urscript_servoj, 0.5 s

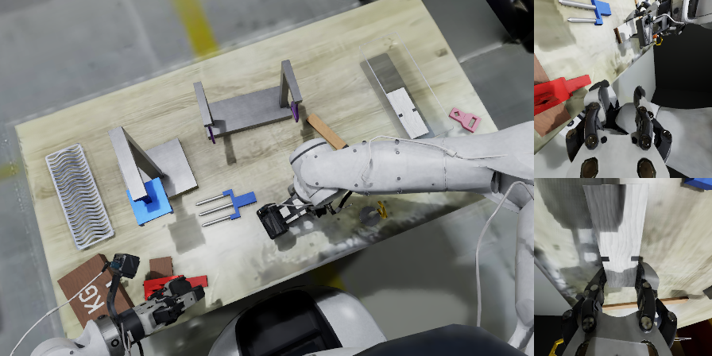R joints -11 -48 -15 -98 -35 -29 63, 358 -176 12, 0 1 -100, 99 11 0, 52. L joints 100 -56 -85 -113 2 -12 -67, 269 117 119, 12 -87 -47, -29 -48 83, 41. Camera 219 -15 908, 24 -11 -96, -40 -91 0
servoj([-0.1863, -0.8318, -0.2588, -1.7078, -0.6161, -0.5137, 1.1076]) # right
rq_move(145) # right
servoj([1.7446, -0.9721, -1.4785, -1.9671, 0.0331, -0.2048, -1.1708]) # left
rq_move(169) # left

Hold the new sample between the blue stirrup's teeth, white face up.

servoj([-0.1207, -0.7870, -0.2333, -1.7969, -0.5361, -0.5246, 1.1802]) # right
rq_move(232) # right
rq_move(167) # left
